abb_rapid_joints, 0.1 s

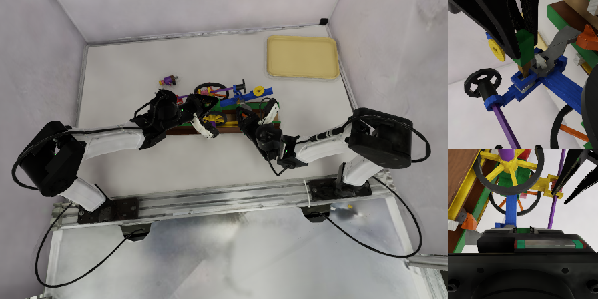R joints 67 95 32 49 42 80, 262 -77 155, 90 39 -19, 3 38 93, 18. L joints -50 96 48 32 13 107, 288 9 187, 44 -85 -28, 9 35 -93, 20. Camera -145 5 885, 36 -2 -93, -9 -100 -2
T_ROB_R: MoveAbsJ [66.8,95.1,32.1,48.6,42.2,80.2], vmax, fine, tool0;
T_ROB_R: g_MoveTo 17.5;
T_ROB_L: MoveAbsJ [-49.6,96.2,47.5,32.5,12.9,107.4], vmax, fine, tool0;
T_ROB_L: g_MoveTo 20.4;

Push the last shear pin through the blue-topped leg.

T_ROB_R: MoveAbsJ [66.1,95.8,33.1,48.8,41.9,79.8], vmax, fine, tool0;
T_ROB_R: g_MoveTo 3.8;
T_ROB_L: g_MoveTo 19.8;
